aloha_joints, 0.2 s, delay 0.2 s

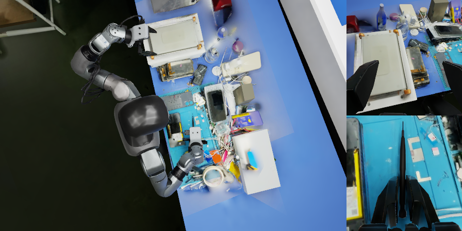R joints -10 -40 18 -28 -5 38 58, 196 -99 20, 18 59 -79, 95 -30 0, 9. L joints 60 57 108 -31 -83 62 -46, 155 286 272, 77 -29 -57, -34 -94 3, 82. Camera 122 -50 1225, 1 5 -100, 94 -34 -1
[1.044, 0.993, 1.887, -0.549, -1.454, 1.088, -0.810, 1.00, -0.180, -0.702, 0.317, -0.480, -0.095, 0.658, 1.017, 0.11]

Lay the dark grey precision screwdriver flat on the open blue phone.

[1.044, 0.993, 1.887, -0.549, -1.454, 1.088, -0.810, 1.00, 0.081, -0.833, 0.274, -0.757, -0.099, 0.578, 1.048, 0.00]
